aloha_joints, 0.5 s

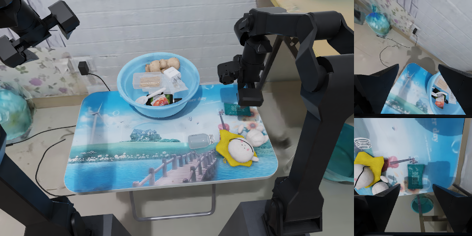R joints 1 111 84 -63 0 -80, 359 -223 71, 0 0 -100, 99 -15 0, 71. L joints 8 97 95 -54 0 -27, 430 294 237, 55 9 -83, 51 -82 25, 86. Camera -97 9 578, 61 -4 -79, -8 -100 -1
[0.147, 1.697, 1.663, -0.942, -0.009, -0.476, 1.00, 0.023, 1.939, 1.469, -1.103, 0.000, -1.393, 0.83]

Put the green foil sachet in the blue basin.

[0.147, 1.697, 1.663, -0.942, -0.009, -0.476, 1.00, 0.024, 2.015, 1.337, -0.899, 0.002, -1.389, 0.84]
